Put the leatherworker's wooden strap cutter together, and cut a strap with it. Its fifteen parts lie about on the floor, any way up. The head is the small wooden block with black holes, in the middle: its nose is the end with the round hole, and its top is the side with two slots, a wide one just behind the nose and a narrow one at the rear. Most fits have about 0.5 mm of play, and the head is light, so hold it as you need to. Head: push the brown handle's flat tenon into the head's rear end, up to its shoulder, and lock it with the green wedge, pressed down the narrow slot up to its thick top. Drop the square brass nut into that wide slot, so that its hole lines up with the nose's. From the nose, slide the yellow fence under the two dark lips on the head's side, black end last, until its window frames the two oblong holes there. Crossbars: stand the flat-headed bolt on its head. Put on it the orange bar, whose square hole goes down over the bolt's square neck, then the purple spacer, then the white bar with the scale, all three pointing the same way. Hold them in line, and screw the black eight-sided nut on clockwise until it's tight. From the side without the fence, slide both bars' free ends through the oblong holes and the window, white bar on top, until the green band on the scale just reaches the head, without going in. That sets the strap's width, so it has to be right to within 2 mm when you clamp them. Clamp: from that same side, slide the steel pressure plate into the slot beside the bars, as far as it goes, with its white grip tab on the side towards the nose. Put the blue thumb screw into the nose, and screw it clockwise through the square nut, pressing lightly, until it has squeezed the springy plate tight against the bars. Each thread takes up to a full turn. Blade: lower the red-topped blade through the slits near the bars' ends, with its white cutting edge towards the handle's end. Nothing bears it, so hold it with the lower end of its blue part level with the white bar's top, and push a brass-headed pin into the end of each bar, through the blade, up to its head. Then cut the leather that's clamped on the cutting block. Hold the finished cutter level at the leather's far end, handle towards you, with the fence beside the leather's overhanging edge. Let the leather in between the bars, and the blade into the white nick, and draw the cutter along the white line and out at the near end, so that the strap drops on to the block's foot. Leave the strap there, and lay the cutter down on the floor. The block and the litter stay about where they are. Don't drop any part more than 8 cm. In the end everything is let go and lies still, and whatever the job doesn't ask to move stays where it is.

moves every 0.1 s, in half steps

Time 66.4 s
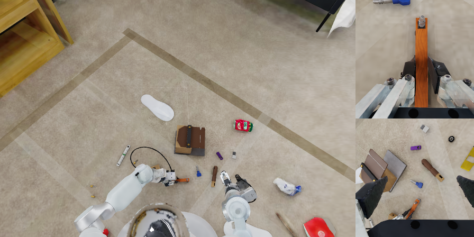C564 R575820317505582556549547427096e583773186 L514887325560580507508502400018e418786256

L493512495
L490512495
L490512495
L490512495
L490512495
L490512495
L490512495
L490512495
L490512495
L490512495
L490512495
L490512495
L490504495
L490494495
L492496494
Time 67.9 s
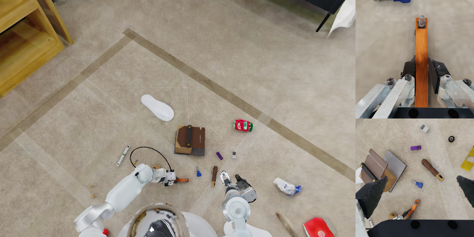C564 R575820317505582556549547427096e583773186 L513886325558581507509502400018e418786256

L499496496
hold
hold
hold
hold
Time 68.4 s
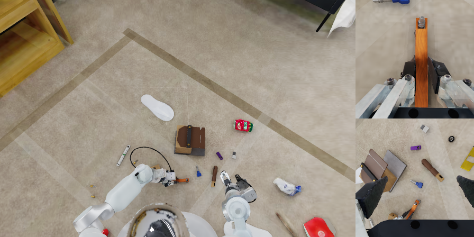C564 R575820317505582556549547427096e583773186 L513886324559581507509502400018e418786256

L498500501502504499490
L500500506502510499490
L498502507500512500490
L502500509500514500490
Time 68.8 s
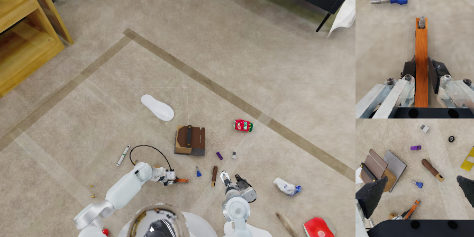C564 R575820317505582556549547427096e583773186 L513886325559580503502502400018e418785259

L504500507500516500490
L502500509501514502490
L501502507501514502490
L502502506500514500490
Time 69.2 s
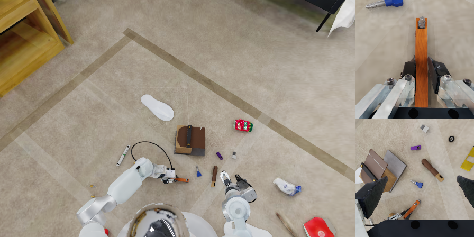C564 R575820317505582556549547427096e583773186 L513886326559581497492502400018e420784264

L501502507500514500490
L501502507500514500490
L501502507500514500490
L501500507500514500490
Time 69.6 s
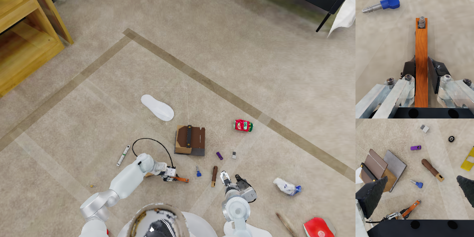C564 R575820317505582556549547427096e583773186 L513886327559580491482502402018e423783270

L501500507500514500490
L501502507500514500490
L500502506500510500490e508488525
Le499492514
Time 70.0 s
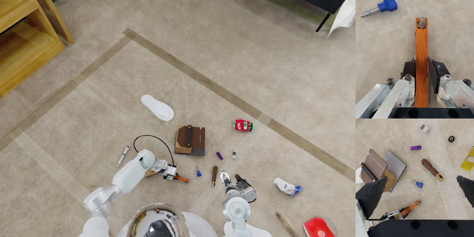C564 R575820317505582556549547427096e583773186 L513886328558580486475502403018e426781275

hold
hold
hold
hold
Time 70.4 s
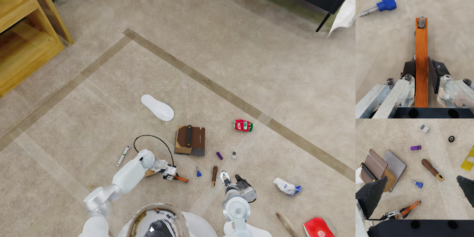C564 R575820317505582556549547427096e583773186 L513886328558580486474502403018e426780275

hold
hold
L501500502
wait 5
L503500500
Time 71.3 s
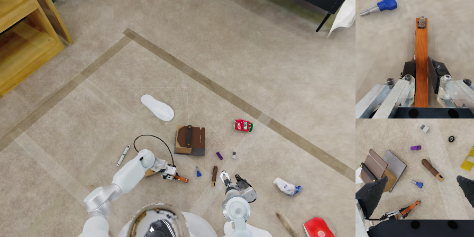C564 R575820317505582556549547427096e583773186 L513886328558580486474502403018e426780275

L502502499
L502502499
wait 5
L499502498
hold
hold
hold
hold
L499504498
L497508497
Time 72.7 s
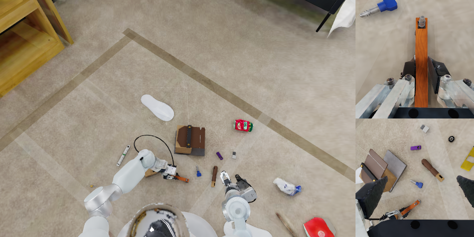C564 R575820317505582556549547427096e583773186 L514886329558580486474502403018e427780275

L497510497501498502490
L497512497
L495512497
L493512495
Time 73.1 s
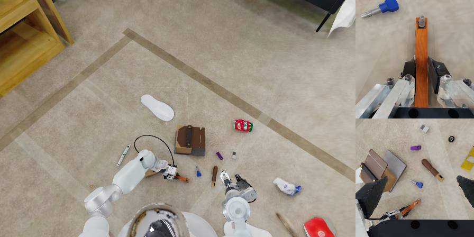C564 R575820317505582556549547427096e583773186 L514887329559580487475503403018e427781275

L493512495
L493512495
L493512495
L490512495
L490512495
L490512495
L492512494
L492512494
L490512495
L490512495
L492512494
L492504494
L490496495
L492496496
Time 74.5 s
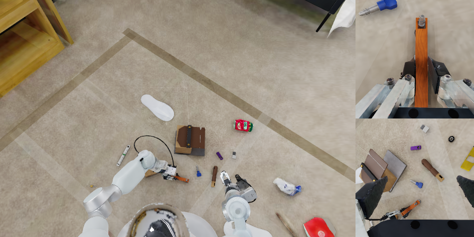C564 R575820317505582556549547427096e583773186 L513887328557581487475502403018e426781275

L497494500
L503494500
L501494502
L501496502
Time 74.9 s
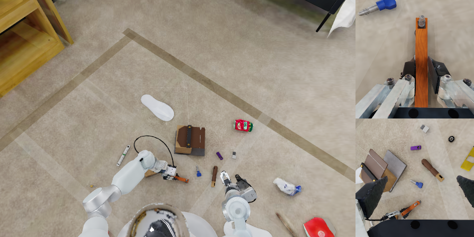C564 R575820317505582556549547427096e583773186 L513886328557581487475502403018e425781274

L500496503
L500496503
L500498503
L501498502
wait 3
L500500500500494500490
L500500497500490500490
L501500492499488498490
L501500489499486498490
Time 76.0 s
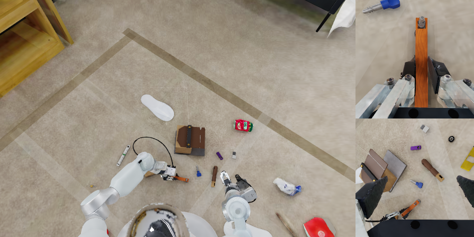C564 R575820317505582556549547427096e583773186 L513886328558581491482502402018e423782271

L502500490500486500490
L504500489500488500490
L505500490500488500490
L502500490500486500490
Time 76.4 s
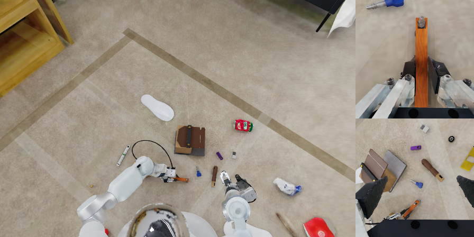C564 R575820317505582556549547427096e583773186 L513886327559581497492503400018e420783266

L501500489499486498490
L501500489499488498490
L501500492500488500490
L502500493502486499490
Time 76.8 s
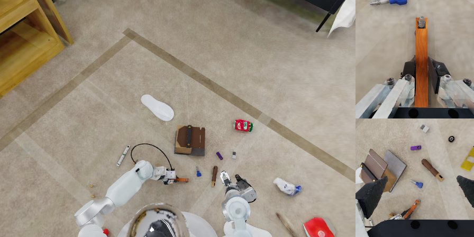C564 R575820317505582556549547427096e583773186 L513886325559581503502503400018e418784261

L502500490502486499490
L501500489500488500490e488502479
L502500490499488498490e489502481
L502500490499488498490
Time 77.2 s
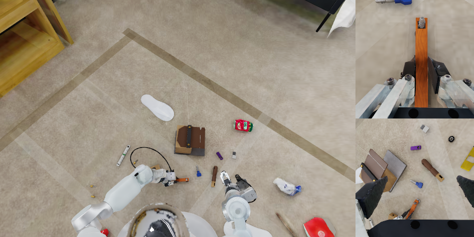C564 R575820317505582556549547427096e583773186 L513886325559580509511503401018e415785256

L501502486498486501490
L500502487500486500490
L504500489499488498490
L501502492500486500490
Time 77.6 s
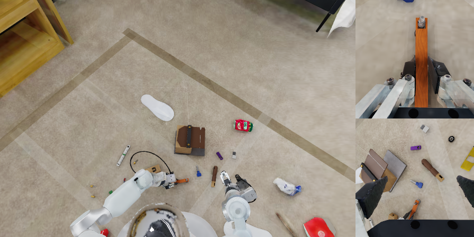C564 R575820317505582556549547427096e583773186 L513886323557581515521503402018e415786251

L502500496500492500490
L502500490
hold
hold
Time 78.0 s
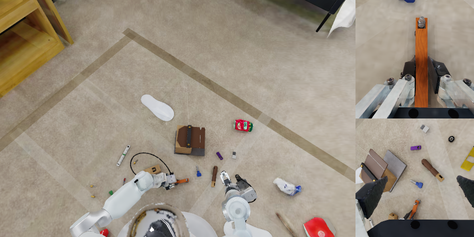C564 R575820317505582556549547427096e583773186 L513886322557581516523502403018e415787249

hold
L499502498
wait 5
L499506498
L499510498
L499512498
L502512499
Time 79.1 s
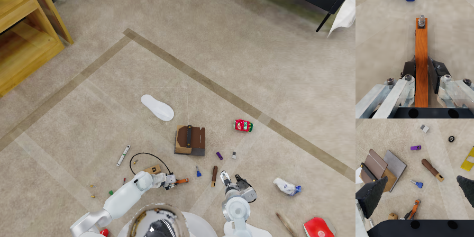C564 R575820317505582556549547427096e583773186 L513887322558580516523502403018e415787249

L500512497
L497510497
L495510497
L495510497
L496510495
L496510495
L495510497
L495510497
L496510495
L496510495
L495510497
L495510497
L496510495
L495502497
L495494497
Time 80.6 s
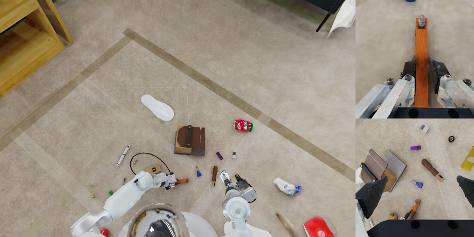C564 R575820317505582556549547427096e583773186 L513887322557580516523502403018e415787249

L497494497
L503494497
L503498497
hold
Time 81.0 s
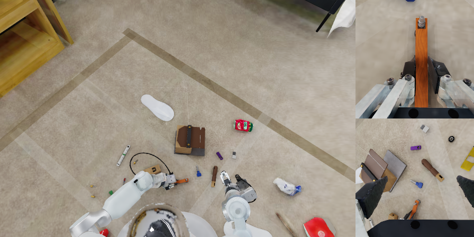C564 R575820317505582556549547427096e583773186 L513886322557581516523502403018e414787250

hold
L501500502500506500490
L503500503500512500490
L501500510501512502490
L501500510501512502490
